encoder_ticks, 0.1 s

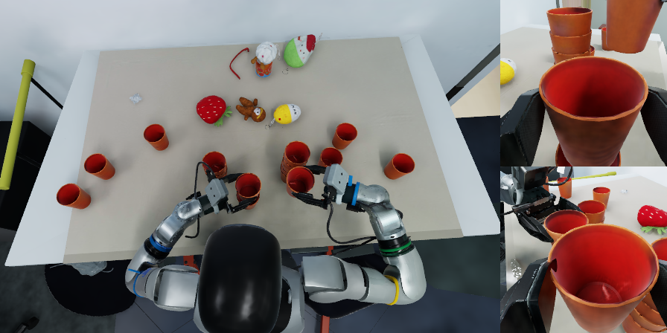R joints 5 -72 -27 -30 69 28 55, 218 -140 213, 41 87 -27, 91 -42 2, 66. L joints -9 48 -9 -42 -43 27 -23, 233 -11 158, 35 -93 -10, -94 -35 0, 66. Camera 2 1 872, 38 -3 -93, -9 -100 0
2110,1224,1742,1701,2827,2365,2674,66,1942,2589,1942,1572,1561,2357,1788,66

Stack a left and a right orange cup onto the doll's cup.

2071,1216,1793,1698,2849,2371,2649,55,1940,2585,1937,1577,1565,2354,1790,55
